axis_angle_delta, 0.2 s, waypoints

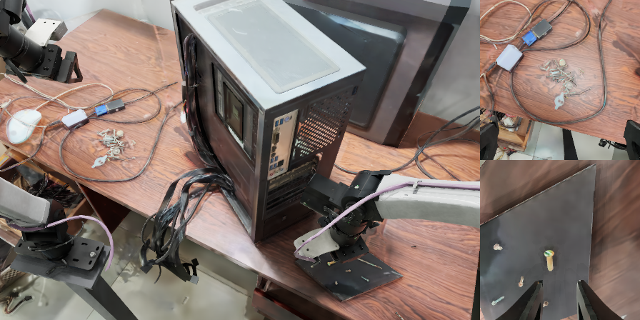R 127 -149 61, 1 1 -100, 83 55 1, 23. L 283 521 314, 49 -1 -87, 0 -100 1, 90. Camera -244 -18 827, 60 14 -79, 23 -97 0

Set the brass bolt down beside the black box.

right position: -0.3 -0.3 0.0; rotation: -0.58 0.80 0.18 1.1; gripper: 2.2
